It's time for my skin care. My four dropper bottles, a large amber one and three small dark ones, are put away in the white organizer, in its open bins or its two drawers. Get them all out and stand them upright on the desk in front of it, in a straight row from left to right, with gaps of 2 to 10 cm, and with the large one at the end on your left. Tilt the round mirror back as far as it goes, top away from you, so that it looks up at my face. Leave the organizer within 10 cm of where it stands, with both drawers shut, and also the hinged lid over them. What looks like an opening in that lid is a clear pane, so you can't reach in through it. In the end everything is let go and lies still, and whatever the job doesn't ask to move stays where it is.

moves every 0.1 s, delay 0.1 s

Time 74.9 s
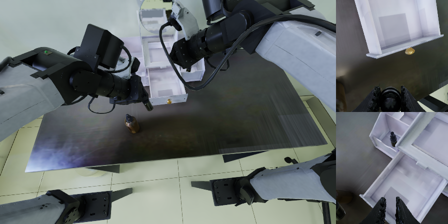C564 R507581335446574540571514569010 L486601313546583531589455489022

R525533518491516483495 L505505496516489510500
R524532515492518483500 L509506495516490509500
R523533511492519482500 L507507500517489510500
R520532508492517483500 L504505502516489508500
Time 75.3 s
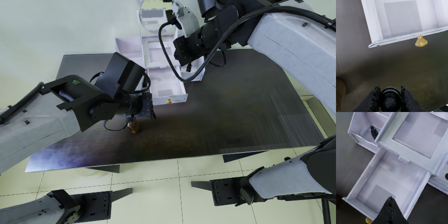C564 R511583340459579545580508560000 L489610307533586539594469489022

R516530505492513486500 L505509500516491509500
R513529500492509489500 L503514503516490510500
R511527498493506490500 L501509505514491508500
R510526498493505491500 L500514507513491509500
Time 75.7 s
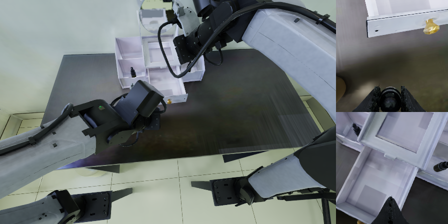C564 R514585343468582548586504551000 L493618302520585549598482489022

R509526498493504491500 L497515510513490510500
R508526498493503492500 L498515509512491509500
R508526498493503492500 L497514508511492509500
R507525498493503492500 L496509510511493507500
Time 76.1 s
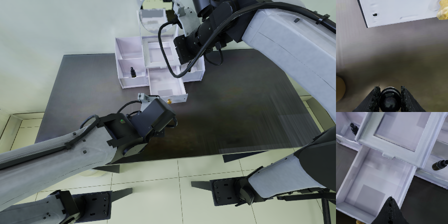C564 R514585343469582548586503551000 L493625302511583554599492492022

R507525498493503492500 L496507510510493506500
R507525498493503492500 L497506509509494505500
R507526498493503492500 L497502508508495504500
R507526498493503492500 L497501507507496502500
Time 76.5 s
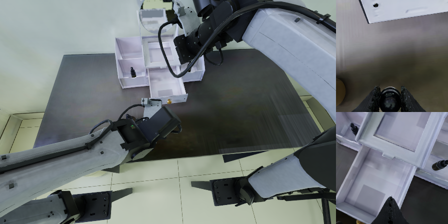C564 R514585343470583547586503550000 L492629302504581559600499495022

R507523498494503493500 L497501507506496501500
R506518497495502494500 L497503506505496501500
R506517497496502495500 L498505506505497501500
R505517497496502495500 L497504505504497501500
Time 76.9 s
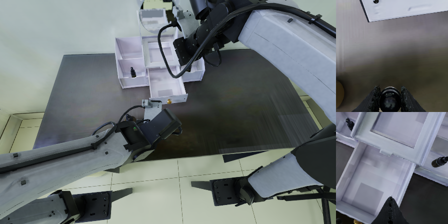C564 R515587343471584546587502550000 L492631303503580560600499496022

R505517497496502495500 L498501505504497501500
R505517497496502495500 L498498506504497501500
R505516497496502495500 L498496506505497501500
R506516497496502495500 L498496505504497501500
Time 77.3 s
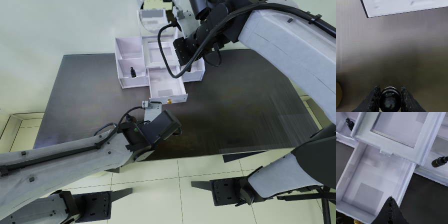C564 R515587343472584546587502550000 L492632303503580560600499496022

R505516497496502495500 L498497505504497501500
R505516497495501495500 L497497505504497501500
R505516497495501496500 L497497505504497501500
R504516497495501496500 L497497505504497501500
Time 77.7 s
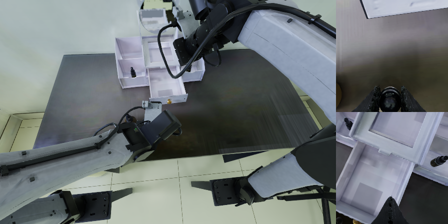C564 R515587343473584546587501549000 L492632303503579561600499496022

R504515498496501496500 L497497504504497501500
R504515498496501496500 L497497504504498501500
R504514498496501496500 L497497504503498501500
R504515498496501496500 L498498503503498501500
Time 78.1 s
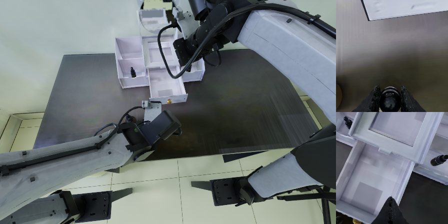C564 R515587343473584546587501549000 L492632303503579561600499497022

R504515498496501496500 L498497503503498501500
R504515498496501496500 L498497503503498501500
R504515498496501496500 L499497503502499501500
R504515498496501496500 L499497503
R504513498496501496500 L499497503
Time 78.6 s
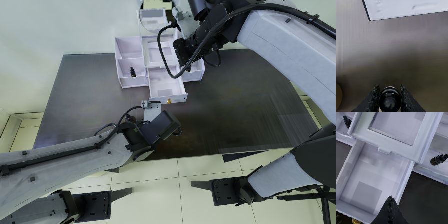C564 R515588343473585546587501549000 L492632303502579562600499497022

R503510497497501497500 L499497503
R502506498 L499497503
R501503498 L499497503
R501503498 L499498502
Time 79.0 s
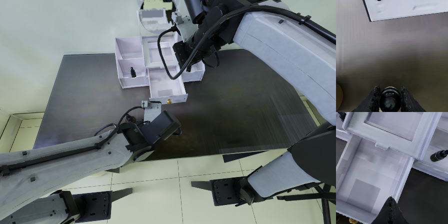C564 R516590343476586544588500548000 L492632304502578562600499498022

R501502498 L500498502
R501502498
R501503498
R500502498
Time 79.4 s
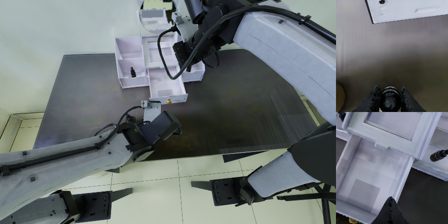C564 R516590343476587544588500548000 L491632304501578563600500498022

R510507509498501499500 L501501501
R519511520497501499500 L501503501
R525515530496502498507 L501504501
R529514537497502499507 L501505500
R526510536498501500506 L500505500
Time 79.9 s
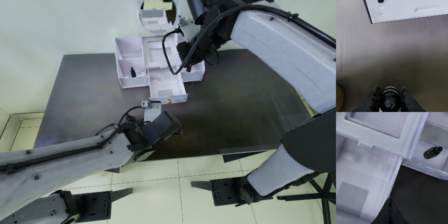C564 R523596350481589541590499543003 L492632304501578563600500498022

R515504522 L499505499
R513505521498498501517 L498505498
R514508523497499501517 L498505497
R518513531497500501509 L498505497
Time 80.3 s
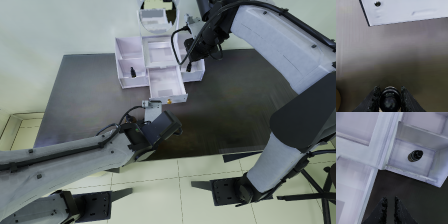C564 R528599357483590540591499541015 L492632305502577564600499498022

R516513523497500500500 L498505497
R513516522496501500523 L498505497499500501529
R509516524496501500523 L497505497499500501529
R510518532497502500512 L498504497499500501518
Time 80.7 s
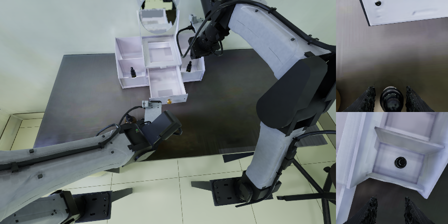C564 R533605366486591538593499538035 L492633305502577564600499499041

R510516521496502500500 L499502498
R507524514494503499500
R501529509493504499500
R497527509495504499500
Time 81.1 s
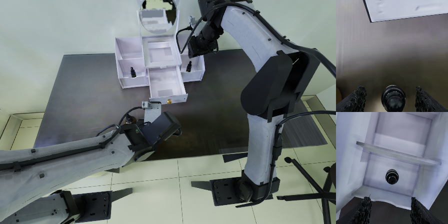C564 R534612374487593535594499535041 L492633304501577563600500499050

R500520504496504499500 L497487494499499501500
R502509500497503500500 L495473489499499503500
R501498501 L493467488499499503500
R501496501 L497452493503497501500
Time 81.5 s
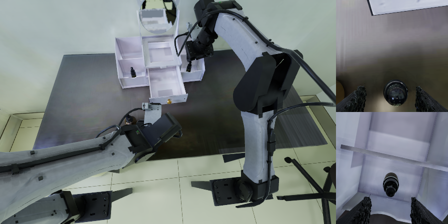C564 R534618376489594532595500532041 L491632302500578562600502498050

R501498501 L499444497507495499500
L499446498509495499500
L500457510513493499494
L501467523517491500494
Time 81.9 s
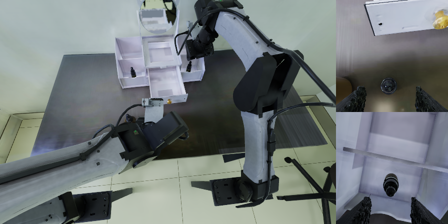C564 R534617376489594533595500532041 L493620302499574567600501500049

L504475531520489500488
L510480535522489499488
L510486538520491498488
L510487541519492497488
